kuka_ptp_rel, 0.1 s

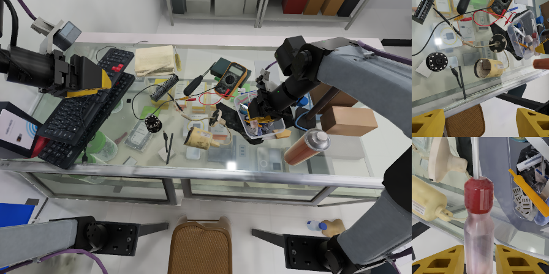R joints 18 115 93 -64 -28 10, 354 -119 115, -8 46 -89, 12 -88 -46, 21. L joints 9 86 93 -79 36 6, 312 258 288, 34 -55 -77, -16 -84 52, 55. Camera 67 4 585, 42 4 -91, 6 -100 -2

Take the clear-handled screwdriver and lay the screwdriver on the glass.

R: PTP_REL {A1 0.28, A2 -1.06, A3 -1.75, A4 3.17, A5 -3.65, A6 1.38}
R: GRIP(15.5)
L: PTP_REL {A1 -0.82, A2 1.24, A3 -1.14, A4 2.13, A5 3.56, A6 -0.71}
L: GRIP(44.9)
